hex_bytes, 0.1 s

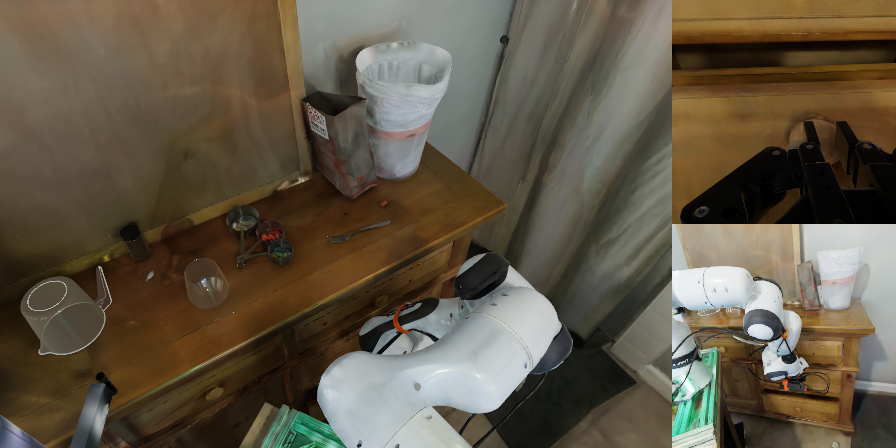R 125 1241 677, -30 88 37, -84 -6 -54, 19. Camera 860, -1 73 69, 100 1 0

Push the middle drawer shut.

800800800800800800C5B
